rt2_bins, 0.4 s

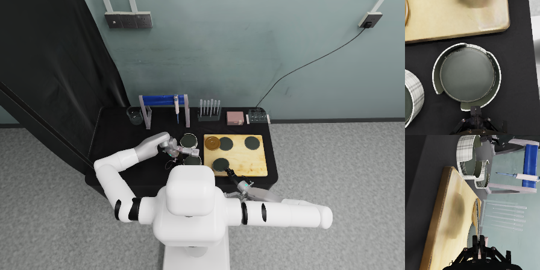R 310 -187 88, 76 56 -33, 26 20 95, 4. L 367 82 44, -1 -28 -96, -100 5 -1, 0. Camera -153 -29 1329, 49 -1 -87, 2 -100 2

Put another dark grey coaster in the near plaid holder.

0 138 210 129 125 134 180 255 128 128 128 128 128 128 255
